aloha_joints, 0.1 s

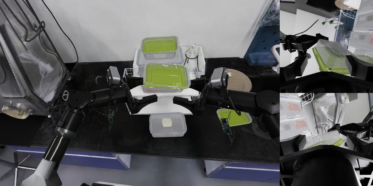R joints 11 82 -80 77 61 -65, 314 -48 411, 32 93 -18, -89 36 27, 86. L joints -10 78 -81 -74 59 63, 307 66 430, 39 -91 -16, 89 42 -19, 85. Camera 3 5 813, 59 18 -79, 12 -98 -13
[-0.180, 1.361, -1.422, -1.289, 1.029, 1.101, 0.99, 0.200, 1.435, -1.396, 1.345, 1.059, -1.140, 1.00]

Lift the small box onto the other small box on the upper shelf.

[-0.162, 1.399, -1.555, -1.316, 1.049, 0.961, 1.00, 0.176, 1.447, -1.541, 1.393, 1.075, -1.007, 1.00]
